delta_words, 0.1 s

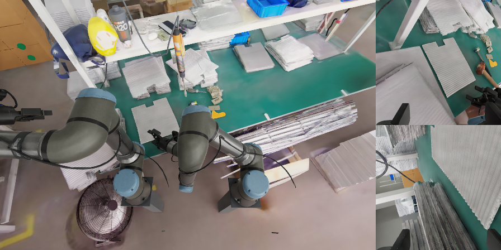R -247 956 507, -78 31 54, 14 93 -33, 87. L -641 633 448, 52 70 49, 83 -54 -13, 87. Camera 1055, -1 85 52, 100 1 0

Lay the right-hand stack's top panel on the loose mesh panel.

R right 5 up 11 away 1 tipaway 1 tipleft 1 open 1 L right 0
